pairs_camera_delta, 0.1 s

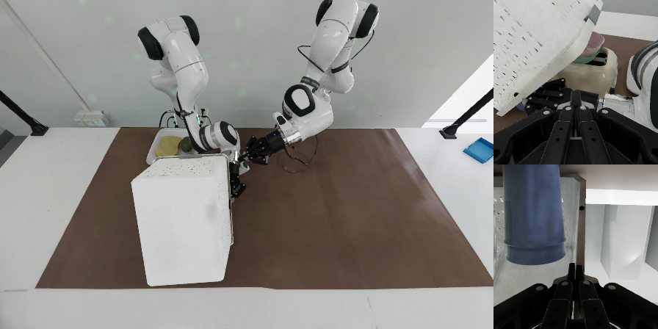R -65 147 716, 2 84 -55, 100 0 4, 5. L -20 -19 720, -88 45 14, -31 -78 55, 1. Camera 790, 1 -59 -81

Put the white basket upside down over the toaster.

R: position x=+3 y=+3 z=+3 rotation rx=-0.5 ry=+0.4 rz=-0.3 grip=-5 | L: position x=-6 y=+8 z=+0 rotation rx=-0.2 ry=+0.2 rz=+0.1 grip=-1
